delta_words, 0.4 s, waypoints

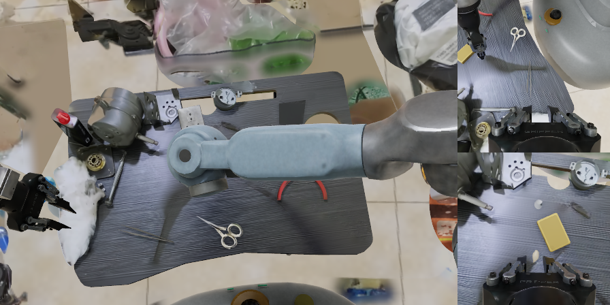R -55 1107 286, -4 99 17, 97 0 23, 26. L -273 965 165, 41 90 -11, -26 0 -97, 25. Camera 1126, 0 96 28, 100 0 0

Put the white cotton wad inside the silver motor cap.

R right 1 down 6 away 4 tipaway 0 close 1 L right 0 tipaway 0 open 1
